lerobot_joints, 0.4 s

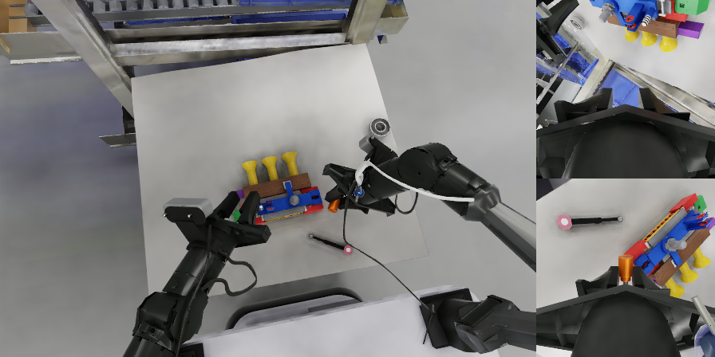R joints 21 94 -65 28 57 45, 279 -87 67, 3 43 -90, 58 73 36, 17. L joints -32 65 -39 -33 7 0, 292 99 172, 72 -53 -45, 28 82 -50, 30. Camera 161 84 750, 27 -6 -96, -19 -98 1
{"right_j1.pos": 21.3, "right_j2.pos": 94.4, "right_j3.pos": -64.9, "right_j4.pos": 27.7, "right_j5.pos": 56.6, "right_j6.pos": 45.2, "right_grip.pos": 20, "left_j1.pos": -32.1, "left_j2.pos": 65.3, "left_j3.pos": -38.7, "left_j4.pos": -32.6, "left_j5.pos": 6.7, "left_j6.pos": 0.1, "left_grip.pos": 35}

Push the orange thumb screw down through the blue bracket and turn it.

{"right_j1.pos": 22.0, "right_j2.pos": 92.2, "right_j3.pos": -63.7, "right_j4.pos": 35.9, "right_j5.pos": 53.5, "right_j6.pos": 50.3, "right_grip.pos": 0, "left_j1.pos": -49.4, "left_j2.pos": 70.7, "left_j3.pos": -36.5, "left_j4.pos": -53.7, "left_j5.pos": -15.8, "left_j6.pos": 7.3, "left_grip.pos": 35}
